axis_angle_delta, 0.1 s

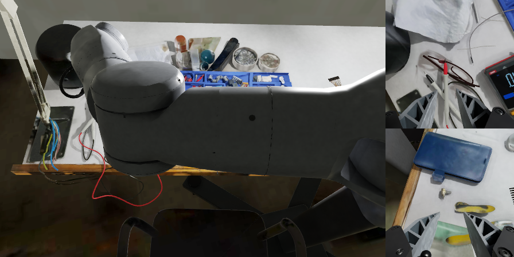R 178 -180 62, -4 42 -91, 100 -2 -5, 34. L 426 581 76, 25 21 -95, -64 -70 -32, 26. Camera -69 440 762, 45 -11 -89, -23 -97 0

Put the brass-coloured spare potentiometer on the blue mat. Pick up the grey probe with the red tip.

right position: -0.4 0.8 -0.6; rotation: -0.29 0.27 0.92 3.0; gripper: 3.3
left position: 0.5 0.5 -0.6; rotation: 0.66 0.75 -0.05 2.4; gripper: 2.4
